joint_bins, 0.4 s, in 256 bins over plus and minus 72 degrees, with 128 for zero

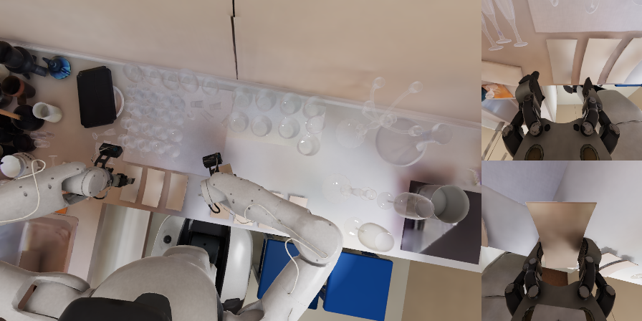R joints 14 -64 -31 -106 26 46 51, 333 -84 60, 1 -1 -100, 47 -88 1, 71. L joints -56 -37 79 -125 -46 31 -31, 284 309 103, 1 0 -100, -1 -100 0, 77. Camera 390 -136 1071, 5 1 -100, 18 -98 0

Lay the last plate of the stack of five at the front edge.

135 97 118 129 229 143 43 130 128 128 128 128 128 128 128 162
